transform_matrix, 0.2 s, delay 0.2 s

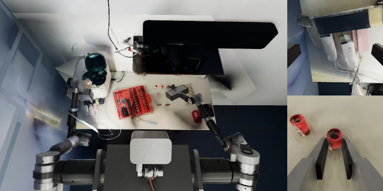R 643 -209 19, 70 36 -62, 46 -89 0, 15. L 473 424 117, 2 1 -100, -1 -100 -1, 82. Camera -21 26 1234, 44 -2 -90, -1 -100 2
right matrix: 0.546 0.464 0.697 0.643 0.288 -0.886 0.365 -0.209 0.787 0.002 -0.617 0.019; gripper: 0.015
left matrix: 1.000 -0.007 0.022 0.473 -0.008 -1.000 0.014 0.424 0.022 -0.014 -1.000 0.117; gripper: 0.082

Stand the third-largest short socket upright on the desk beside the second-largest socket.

right gripper: 0.032
left matrix: 1.000 -0.009 0.022 0.471 -0.009 -1.000 0.014 0.425 0.022 -0.014 -1.000 0.115
